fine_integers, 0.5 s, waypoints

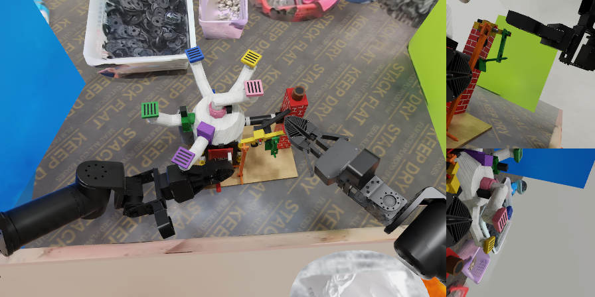R 484 -137 270, 75 66 -9, 65 -71 27, 0. L 441 -11 127, 28 -96 7, -31 -16 -94, 0. Camera 146 3 873, 42 0 -91, 0 -100 0
48369,-13653,26960,-18631,-10028,-18935,0,44111,-1113,12680,6566,-20056,22636,0

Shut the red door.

48348,-13617,27061,-18767,-9918,-18968,0,43711,-1113,12680,6602,-20058,22674,0
